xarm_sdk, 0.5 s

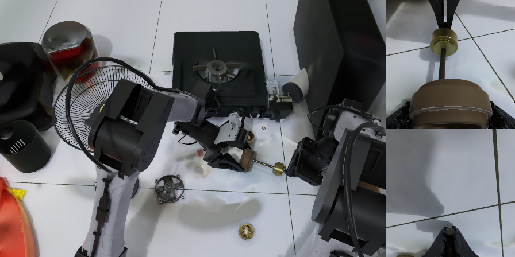R 302 -212 30, 7 33 -94, -96 26 2, 6. L 324 -93 33, -24 -85 -46, -97 26 2, 61. Camera -96 -17 779, 55 7 -83, 12 -99 0
right.set_servo_cartesian([301.6, -212.1, 30.1, 178.9, 19.5, -105.7])
right.set_gripper_position(56)
left.set_servo_cartesian([324.4, -93.5, 33.0, 177.3, -62.3, -102.7])
left.set_gripper_position(548)

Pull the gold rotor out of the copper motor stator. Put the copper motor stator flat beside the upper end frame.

right.set_servo_cartesian([304.2, -219.3, 38.3, 180.2, 18.8, -104.4])
right.set_gripper_position(0)
left.set_servo_cartesian([336.4, -86.9, 41.1, 180.4, -62.0, -104.6])
left.set_gripper_position(179)
